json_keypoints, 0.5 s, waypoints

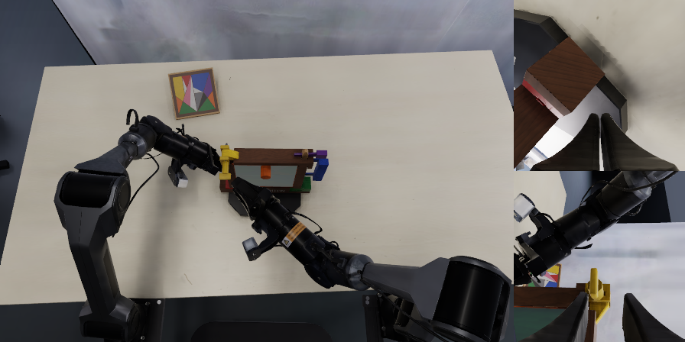R 242 41 229, 71 70 -6, 7 2 100, 23. L 364 90 47, -16 -69 -71, 72 40 -56, 0. Camera 7 6 907, 37 0 -93, -3 -100 -1
{"right": {"points": [157.4, -43.4, 235.8, 240.8, 40.7, 207.2, 243.7, 41.4, 250.1]}, "left": {"points": [383.6, 172.6, 131.9, 371.2, 94.4, 41.2, 356.7, 86.3, 52.4]}}

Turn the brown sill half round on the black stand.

{"right": {"points": [198.2, -123.0, 314.5, 270.6, -42.3, 253.6, 306.4, -62.6, 304.2]}, "left": {"points": [383.9, 172.2, 132.0, 371.2, 94.3, 41.1, 356.7, 86.2, 52.2]}}
